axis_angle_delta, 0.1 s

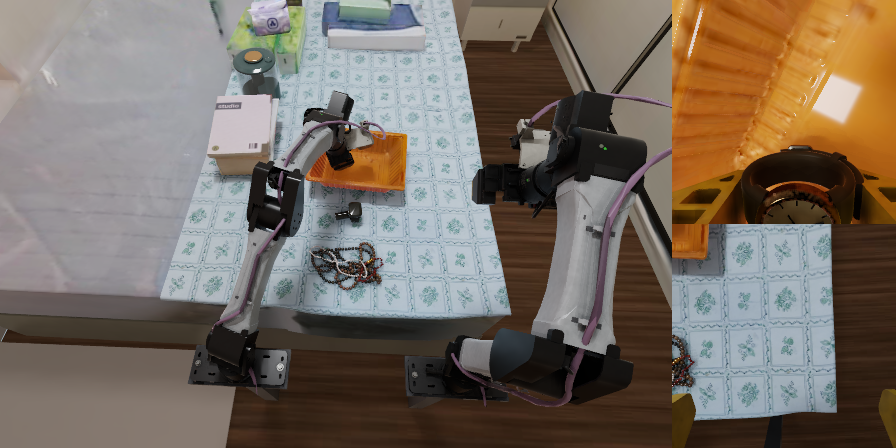R 266 -278 310, 45 0 -89, -1 -100 -1, 94. L 587 40 46, 46 -14 -87, -84 -39 -38, 48. Camera -138 14 843, 52 3 -85, 5 -100 0

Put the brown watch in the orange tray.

right position: 0.0 0.0 0.0
left position: 0.7 -0.3 -2.1; rotation: -0.90 -0.04 0.43 1.3; gripper: 4.1
